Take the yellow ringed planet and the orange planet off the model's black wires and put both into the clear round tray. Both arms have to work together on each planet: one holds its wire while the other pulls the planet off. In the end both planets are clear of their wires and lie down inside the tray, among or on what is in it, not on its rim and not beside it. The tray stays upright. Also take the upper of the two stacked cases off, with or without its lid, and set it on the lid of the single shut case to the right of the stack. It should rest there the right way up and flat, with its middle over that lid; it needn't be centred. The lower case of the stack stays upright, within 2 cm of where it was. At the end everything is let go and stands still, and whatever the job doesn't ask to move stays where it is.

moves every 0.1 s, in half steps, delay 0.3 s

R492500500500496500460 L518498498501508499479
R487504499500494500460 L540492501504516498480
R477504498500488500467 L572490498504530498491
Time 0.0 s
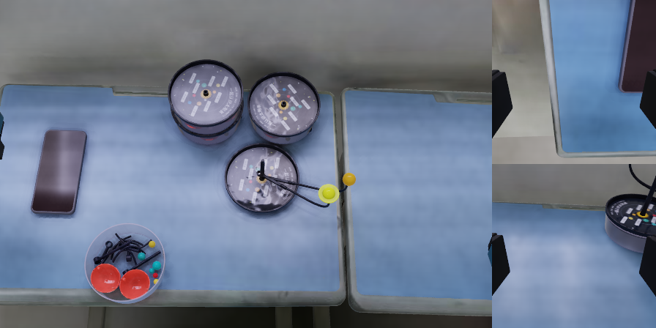C567 R604721328500537593600499501066e608702182 L396720347500600500600500497067e389694293

R466506499499484501483e578488509 L597488494507540498500
R457506499499480499493e596484517 L610488492508544497500
R449506497498474496500 L617488490507548495500
R442506498499472499500 L619486492507548495500
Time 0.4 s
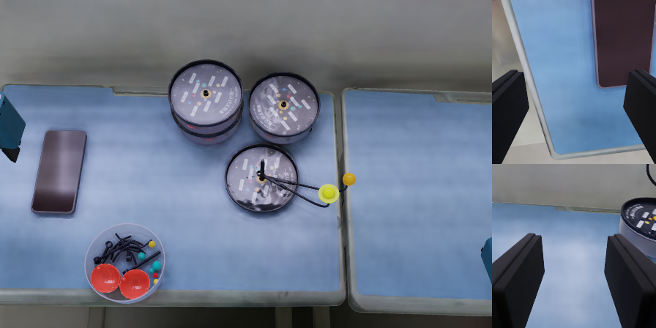C567 R599720328492536593600501509030e615701183 L410719346502600503597499477053e394695294

R441506500500472500500 L619486492508548497500
R442504498500472500500 L619486492510548495500
R442504498499470499500e582482556 L620484490510546492500e529486518
R441506500499470499500e581482566 L620484490511542488500e523486516
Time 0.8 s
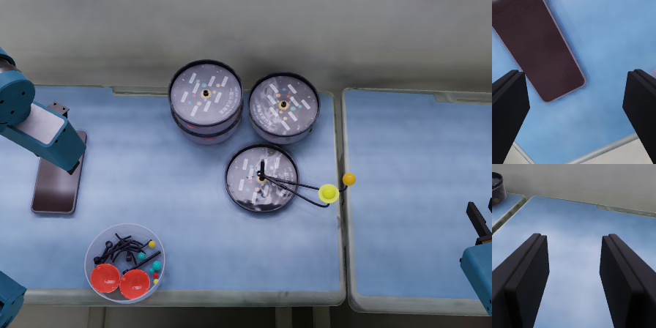C567 R585721327473537589596500529028e633698189 L436717343506600505582498443053e403695295

R441506500500472500500 L616486492512538487500
R443504500500472500500 L617486490512536484500
R442504501501472499500 L618486489513534480500
R442504501501470499500 L618486489512532475500e509496505
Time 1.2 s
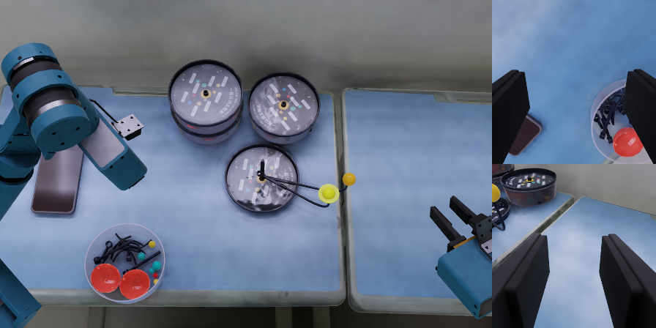C567 R571722326453537580586501551028e648695202 L462715339517598508559496419053e410693296

R442502501500470500500e548478595 L618486489511530473500e503496506
R445502504500474497500 L613486492514526470500
R448504504500474497500 L616488489513524468500
R456502503500478500500 L611488488511524470500
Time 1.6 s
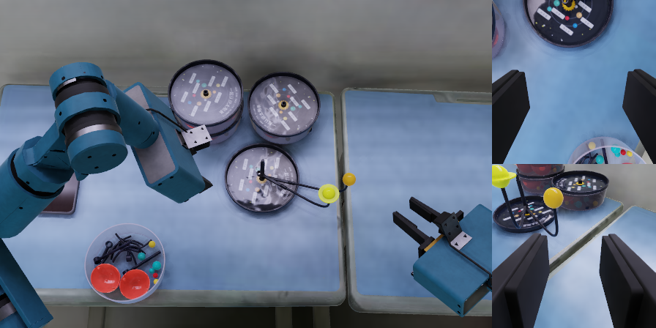C567 R555722325434537565570501571028e658691221 L492712336542590511533496406053e416694295

R466500504501484499500 L604488490513522471500e508504494
R475500504501488499500 L576490494509516478500e499498501
R485500505500492500500 L548494498506510487500
R493502505 L524496503504504496500
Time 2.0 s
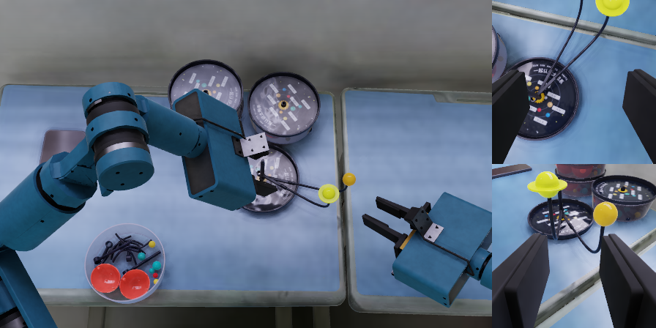C567 R546723324425537555559501581028e662688235 L514709334562578509517498402053e419695293

R500500506 L506498503
R503500503 L502496504
L499496504
L500496506
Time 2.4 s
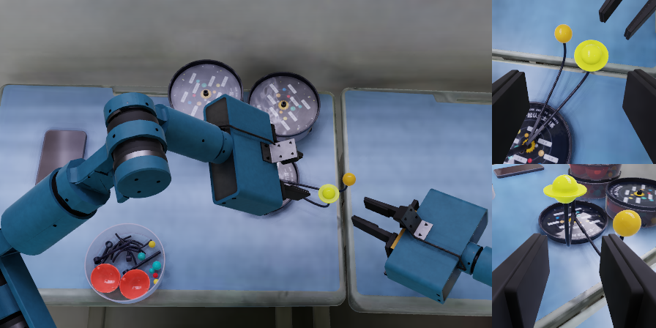C567 R544723325423537552556501583028e661689238 L521710333566574508513499401053e420696292

R502502504 L500496506
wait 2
R485506505500510500500 L514508494
R469512507500520500500 L526516489
R454516509500526503500 L533526487
R445518515500528503500 L538532488
R453518519499514501500 L532530494
R464514524 L527526500
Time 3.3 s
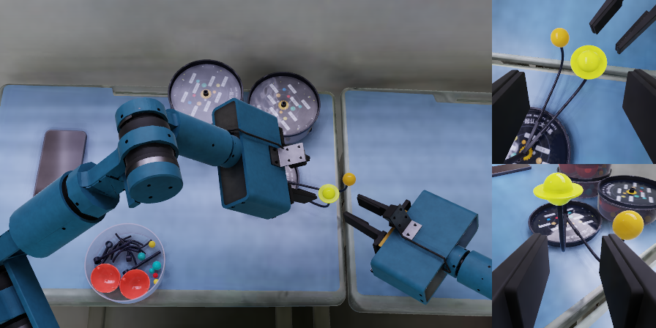C567 R537726328433537564569500573028e650698234 L526713332566575508513500401053e422696291

R480508522500500500473 L513514501e497498503
R487506515500502500473 Le490498508
R493502507500502500486
hold
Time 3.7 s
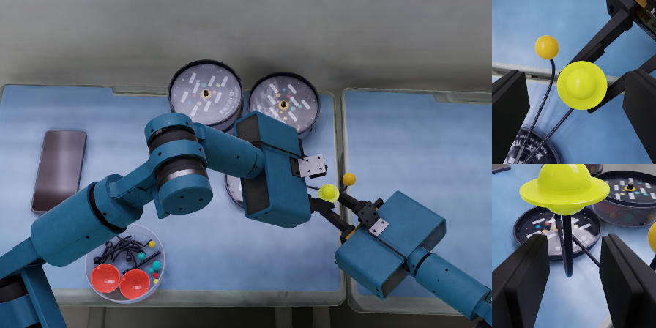C567 R531729332435538566572501570008e638705231 L531718330566575508512499401053e425697289

hold
hold
L506508503
L512516505
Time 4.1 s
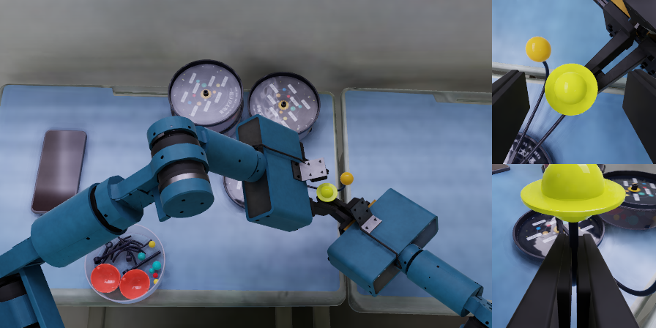C567 R530729332435538566572501570002e636706231 L531719331566575508513499401053e425697289

L510516504500500500492
L509512502500500500492
L506508503500500500474
L503504503500500500476
L501502501500500500488
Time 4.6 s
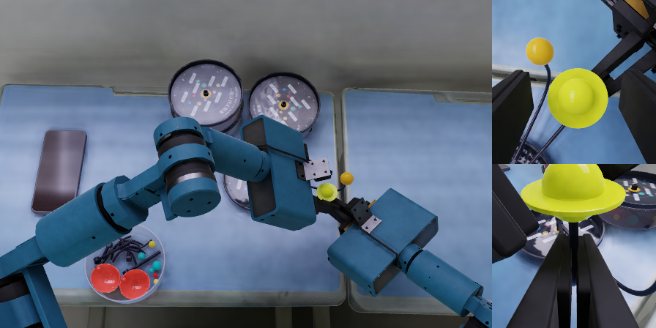C567 R530729332435538566572501570002e636706231 L533721332566575508513499401046e425696289

L500500500500500500493
L500500500500500500493
L500500500500500500493
L500492500
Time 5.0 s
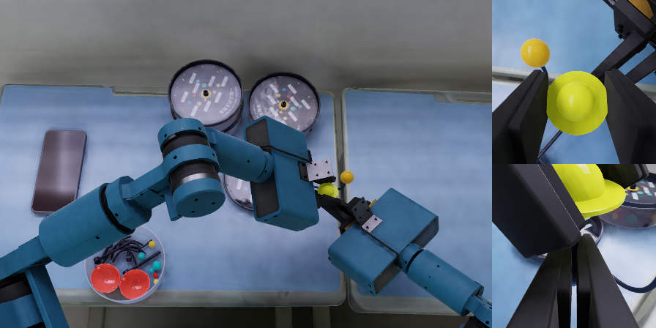C567 R530729332436538566572501569002e636706231 L533721332566575508513499401029e426696290

L500482500
L497468500
L496454499
L454472488496498516490
L413494477493494531490
R501502499500500500525 L398502475495494536504
R500500500500500500525 L393506475495494536500
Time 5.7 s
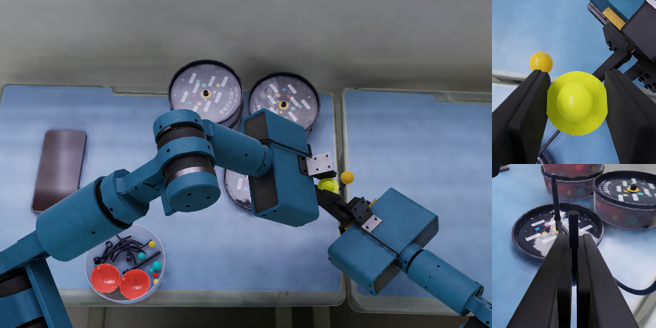C567 R530729332435538566572501569002e636706231 L529715330562578507514498401029e426694292

R511494488500500500515 L391508474493494537490
R522488476 L391510474493494537490
R539486476500490500500 L391514474493494537504
R551486476500482500500 L391518471492494539500
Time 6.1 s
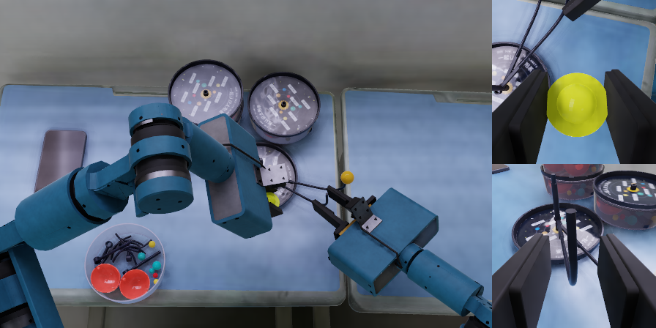C567 R531728331435537566572501570026e641703231 L501717323533594504520497402029e422691297

R557500503501470499500 L391518471493494537490e497510489
R554514527501456499500 L393520472492494536490e494516483
R560516544501454496500e597362661 L400522471490494534504
R557514544503456494500 L405518476494494533500
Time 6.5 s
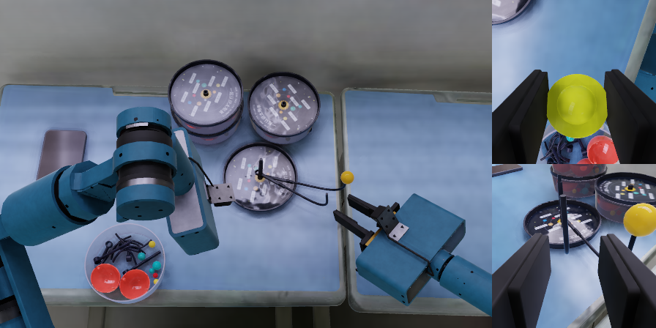C567 R538726326425536555560503580026e653693239 L479719318507600501525499403029e419691298

R546510536504468496500 L431514480495496523490
R532508530503480497500e505442572 L455510486495498514490
R513506512501488499500e500466541 L478504494499498507504
R506498508
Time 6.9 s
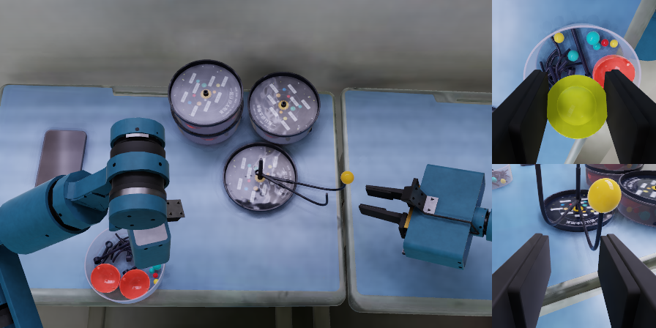C567 R549729335412537530532500595026e668671264 L460723313484599495529500404029e417693296

L500500500500500500490
hold
L500500500500500500504
L507518498
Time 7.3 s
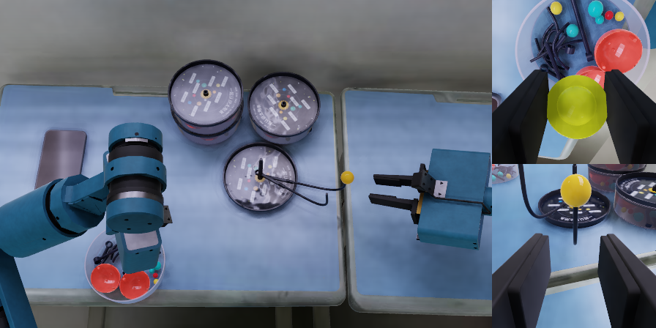C567 R551729336411537525527500596026e668666272 L457724312481598494529500404029e416694296

L511534497500500500490
L513548495
L517556496499500501504
L508550497
